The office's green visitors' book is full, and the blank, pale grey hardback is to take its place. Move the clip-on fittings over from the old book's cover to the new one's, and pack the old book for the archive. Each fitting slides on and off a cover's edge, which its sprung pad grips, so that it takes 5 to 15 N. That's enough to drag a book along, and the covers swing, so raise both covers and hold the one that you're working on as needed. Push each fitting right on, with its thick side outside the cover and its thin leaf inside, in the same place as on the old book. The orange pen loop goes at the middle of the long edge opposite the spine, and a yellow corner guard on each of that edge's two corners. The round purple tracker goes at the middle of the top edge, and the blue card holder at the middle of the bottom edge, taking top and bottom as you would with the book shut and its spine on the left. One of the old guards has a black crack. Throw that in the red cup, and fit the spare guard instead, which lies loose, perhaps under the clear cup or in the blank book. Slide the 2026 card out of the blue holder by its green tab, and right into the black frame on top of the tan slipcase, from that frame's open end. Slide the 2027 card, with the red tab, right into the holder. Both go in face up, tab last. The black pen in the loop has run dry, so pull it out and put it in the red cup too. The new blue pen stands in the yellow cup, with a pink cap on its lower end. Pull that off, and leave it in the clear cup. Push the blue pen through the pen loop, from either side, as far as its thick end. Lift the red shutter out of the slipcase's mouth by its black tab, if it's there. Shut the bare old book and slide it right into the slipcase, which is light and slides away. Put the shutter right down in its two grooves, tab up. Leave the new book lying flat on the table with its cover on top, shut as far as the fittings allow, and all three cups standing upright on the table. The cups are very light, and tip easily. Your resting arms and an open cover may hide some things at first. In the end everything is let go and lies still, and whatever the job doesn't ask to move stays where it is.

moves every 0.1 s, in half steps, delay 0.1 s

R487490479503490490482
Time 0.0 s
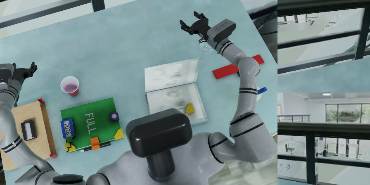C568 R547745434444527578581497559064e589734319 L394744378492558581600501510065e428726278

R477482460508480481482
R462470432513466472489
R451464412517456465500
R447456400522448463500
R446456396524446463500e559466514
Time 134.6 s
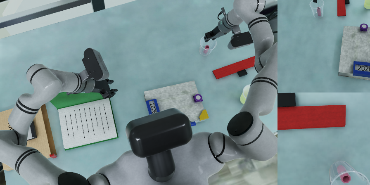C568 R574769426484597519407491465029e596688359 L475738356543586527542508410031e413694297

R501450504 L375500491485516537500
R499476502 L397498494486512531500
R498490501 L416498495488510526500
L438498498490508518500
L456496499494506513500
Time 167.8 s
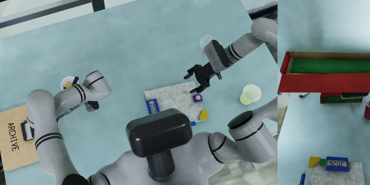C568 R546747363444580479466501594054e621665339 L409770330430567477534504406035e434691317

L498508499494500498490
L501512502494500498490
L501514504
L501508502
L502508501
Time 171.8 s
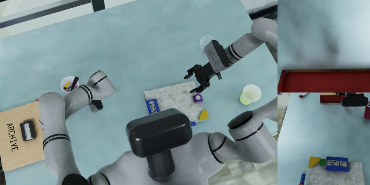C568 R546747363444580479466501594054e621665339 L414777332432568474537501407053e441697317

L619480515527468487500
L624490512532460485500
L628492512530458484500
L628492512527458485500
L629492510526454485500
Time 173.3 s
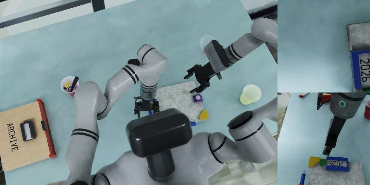C568 R546747363444580479466501594054e621665339 L512769341502598478598502520053e472689323

L543498503502484494500
L520500502501492496500
L506500500
hold
hold
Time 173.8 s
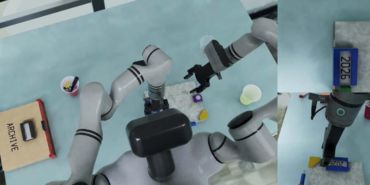C568 R546747363444580479466501594054e621665339 L518769342506598479596500526053e475689323

hold
L501516498500498500481
L501534496499498502481
L500542492499500502488
L501538490
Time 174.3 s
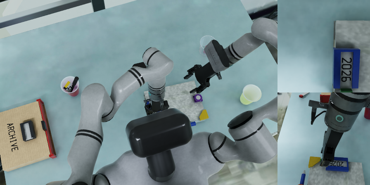C568 R546747363444580479466501594054e621665339 L518773341506598479596500527037e475691322

L500534492
L500530492
L499518496
L498506499e497492503
Le499490504
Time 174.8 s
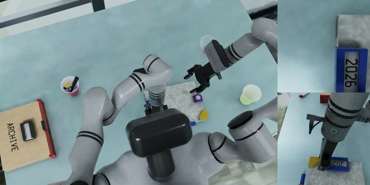C568 R546747363444580479466501594054e621665339 L518779339506598479596500527036e475694321

hold
hold
hold
L499500502500498500465
L499500502500500500465
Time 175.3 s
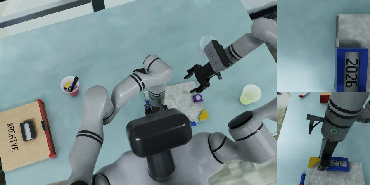C568 R546747363444580479466501594054e621665339 L518779339506598479596500527029e475693322

L500500500500500500479
L500500500500500500482
L500500500500500500482
L500500500500500500482
L500500500
L500502500
L500502500
L500500500
L502500492
L503500482
L506500473
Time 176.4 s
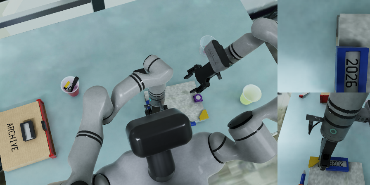C568 R546747363444580479466501594054e621665339 L519779339506598479596500528019e474694322

L507500471
L509498465
L510498459e482494505
L510498455e484488506
L511496457
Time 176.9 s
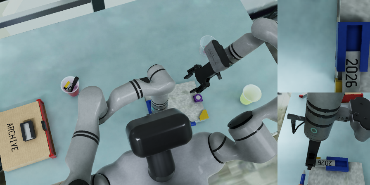C568 R546747363444580479466501594054e621665339 L521779329506598479596500528019e471695322

L510498461
L509500465
L504500480
L502500494e499490504
Le499488504
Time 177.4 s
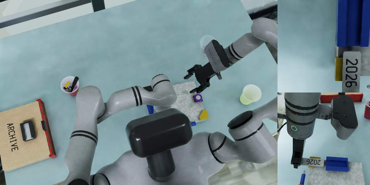C568 R546747363444580479466501594054e621665339 L523778322506597479596500528019e469695322

hold
hold
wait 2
L475498494
L451496489
L417492483502498501490
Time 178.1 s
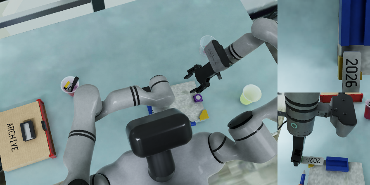C568 R546747363444580479466501594054e621665339 L520778321507597479596500527019e464693322

L395488481
L377488479501496502490
L373488478501494502490
L370488475
L370490475
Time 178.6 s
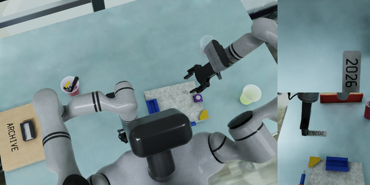C568 R546747363444580479466501594054e621665339 L493775315506598480596499528019e438693317

L370492473501494502490
L371494471501492502490
L371498471
L371500471500494500490e417486389
L371504469500492500490e429484382
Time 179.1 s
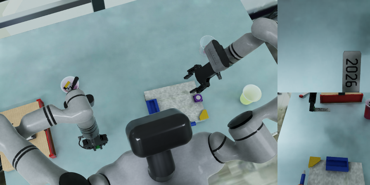C568 R546747363444580479466501594054e621665339 L461773308506598482596499529019e411687297

L369508464499492502490
L370510467501492502490
L372510467501492502490
L376512467499492502490
L380512468499494502490
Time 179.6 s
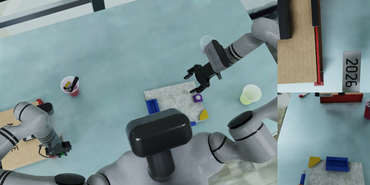C568 R546747363444580479466501594054e621665339 L425775301506598483595499532019e400681270

L400508472499494502490e497496447
L418506475499494502490e500502460
L444508479
L460506486
L483502495
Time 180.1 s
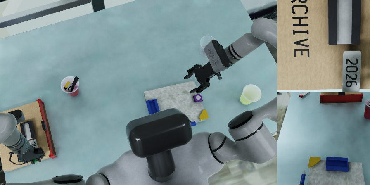C568 R546747363444580479466501594054e621665339 L406777296506598483594500534019e399679260

L495500496
hold
hold
L496502505501500498508
L491504510
L492502514
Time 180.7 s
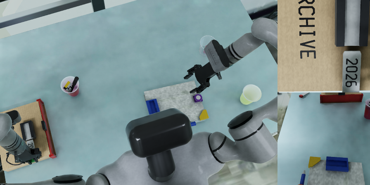C568 R546747363444580479466501594054e621665339 L403777296506598484594500535019e399680260

L495500515
L497500518
L496502520
L498500514502500501508
L499500504
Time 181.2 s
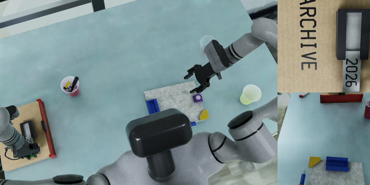C568 R546747363444580479466501594054e621665339 L402777300507598484594499535020e399681263

hold
hold
hold
L494500513
L491500524
L490500533
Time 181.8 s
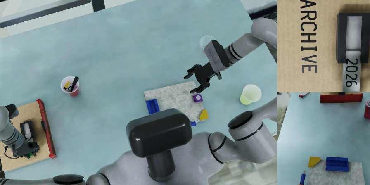C568 R546747363444580479466501594054e621665339 L401777303506599485594499535020e399681265

L491502531
L491500531
L491500531
L491500529
L493500523
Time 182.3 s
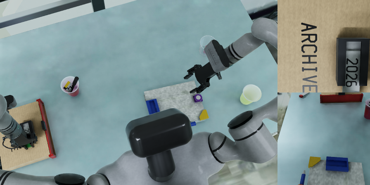C568 R546747363444580479466501594054e621665339 L398777310506599485594499535020e400683272

L495500517
L496500513
L500500506
L501500504
hold
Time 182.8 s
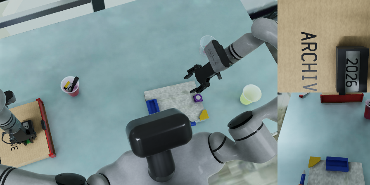C568 R546747363444580479466501594054e621665339 L397777313506599484594500535020e401684276

hold
L499500502499502502523
L499500502499502502523
L502500501500500500515
hold
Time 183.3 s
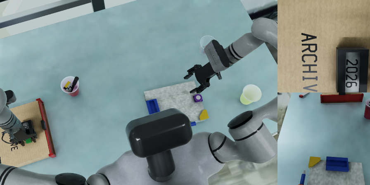C568 R546747363444580479466501594054e621665339 L397777313506599484594500535041e401683276

hold
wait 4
L499476502
L498450506
L513462464502472507500
L534486416505446512500
